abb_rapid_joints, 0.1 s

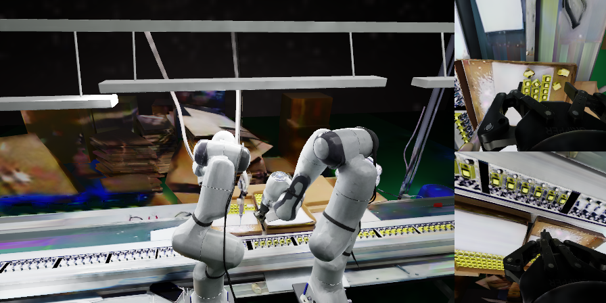R joints 36 -7 -22 -165 -39 178 35, 388 -70 250, 31 9 -94, -28 96 0, 7. L joints -27 31 22 -106 -16 134 92, 639 156 234, -1 0 -100, 100 1 -1, 88. Camera -672 244 1124, 91 -11 -40, -12 -99 0
T_ROB_R: MoveAbsJ [35.9,-6.8,-22.0,-165.1,-38.9,177.7,35.2], vmax, fine, tool0;
T_ROB_R: g_MoveTo 6.7;
T_ROB_L: MoveAbsJ [-26.5,31.5,21.5,-105.5,-15.9,134.3,92.0], vmax, fine, tool0;
T_ROB_L: g_MoveTo 88.4;

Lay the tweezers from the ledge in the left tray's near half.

T_ROB_R: MoveAbsJ [46.3,12.9,-31.2,-151.8,-54.1,188.1,56.0], vmax, fine, tool0;
T_ROB_R: g_MoveTo 5.3;
